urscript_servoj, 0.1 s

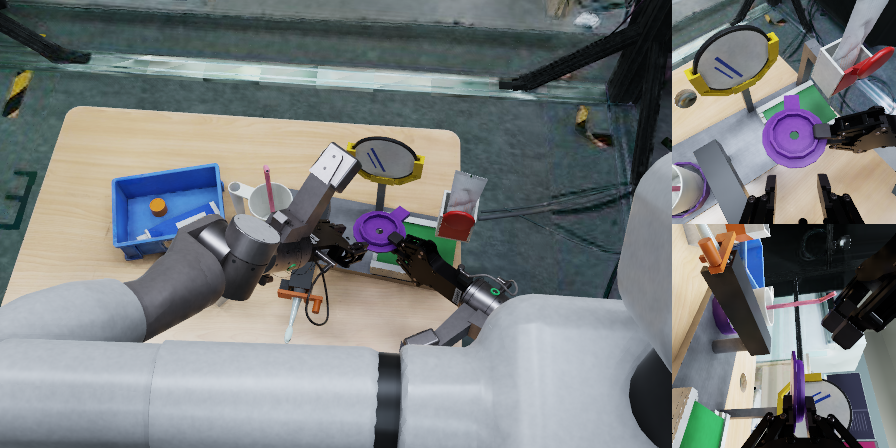R joints 20 17 -79 -78 -52 13 -20, 364 178 166, 61 79 -8, 18 -4 98, 11. L joints -50 94 90 -126 -68 14 -3, 338 245 212, 50 -48 -72, -63 -78 9, 38. Camera -147 225 1115, 49 4 -87, 8 -100 0
servoj([0.3576, 0.2932, -1.3854, -1.3579, -0.9163, 0.2234, -0.3447]) # right
rq_move(217) # right
servoj([-0.8686, 1.6484, 1.5663, -2.2037, -1.1936, 0.2419, -0.0506]) # left
rq_move(118) # left

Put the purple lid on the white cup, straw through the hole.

servoj([0.3271, 0.2844, -1.3524, -1.3578, -0.8347, 0.1767, -0.3605]) # right
rq_move(255) # right
servoj([-0.8271, 1.6843, 1.6148, -2.1926, -1.1527, 0.1399, -0.0657]) # left
rq_move(116) # left
